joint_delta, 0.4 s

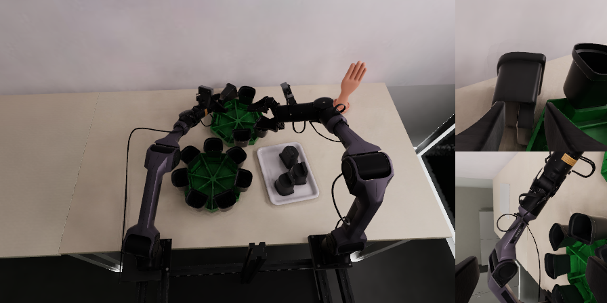R joints 9 110 -78 76 65 -24, 393 -56 266, 17 91 -37, 3 -38 -93, 94. L joints -15 156 -122 68 -26 -65, 657 66 61, 75 -60 -29, -58 -80 15, 37. Camera -178 41 1010, 50 0 -86, -1 -100 -1

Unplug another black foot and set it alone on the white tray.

R500500500500500500501 L495538452533510458499
